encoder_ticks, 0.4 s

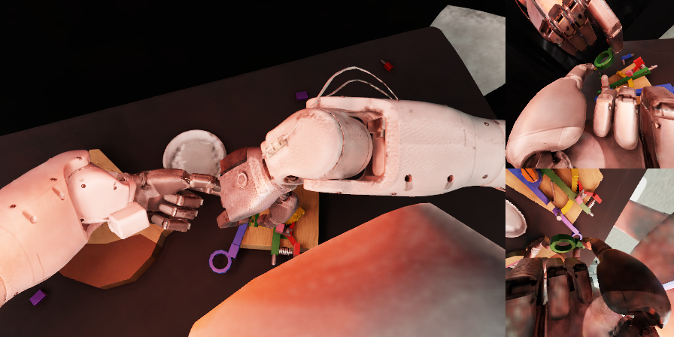R joints 67 -35 19 111 -136 43 23, 329 4 184, -8 -6 -100, -53 -84 10, 11, tips -47 -83 193, -46 -102 194, -28 -77 96, -8 -81 89, 9 -88 81. L joints 105 -34 -47 79 33 36 -30, 390 29 181, -52 -85 10, -5 -9 -99, 22, tips -52 77 194, -50 109 194, -29 79 95, -10 81 92, 9 87 82. Camera 186 62 801, 34 -14 -93, -37 -93 0
2814,1655,2266,3311,499,2538,2306,11,-47,-83,193,-46,-102,194,-28,-77,96,-8,-81,89,9,-88,81,3240,1665,1519,2946,2422,2457,1703,22,-52,77,194,-50,109,194,-29,79,95,-10,81,92,9,87,82

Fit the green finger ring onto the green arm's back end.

2814,1655,2266,3311,499,2537,2306,0,-48,-83,193,-46,-102,194,-28,-77,96,-8,-81,89,9,-88,81,3277,1701,1448,2964,2449,2466,1756,24,-52,78,194,-50,109,194,-29,79,95,-10,81,92,9,87,82
